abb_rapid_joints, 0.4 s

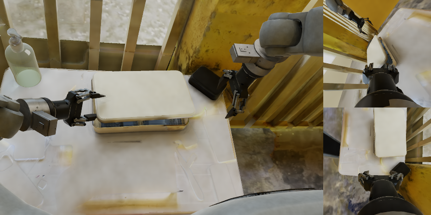R joints -132 -62 60 92 62 -20 -37, 470 -192 109, 0 14 -99, 100 1 0, 102. L joints 150 38 -51 -91 -9 -27 -25, 488 165 77, 40 -76 -50, -63 17 -76, 56. Camera 5 206 861, 50 -23 -83, -13 -97 19
T_ROB_R: MoveAbsJ [-131.7,-61.7,59.7,92.4,61.6,-20.1,-37.0], vmax, fine, tool0;
T_ROB_R: g_MoveTo 101.8;
T_ROB_L: MoveAbsJ [150.1,38.2,-51.3,-90.9,-9.0,-26.6,-24.8], vmax, fine, tool0;
T_ROB_L: g_MoveTo 55.9;

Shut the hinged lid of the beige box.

T_ROB_L: MoveAbsJ [148.7,34.3,-49.2,-91.2,-5.3,-28.5,-25.7], vmax, fine, tool0;
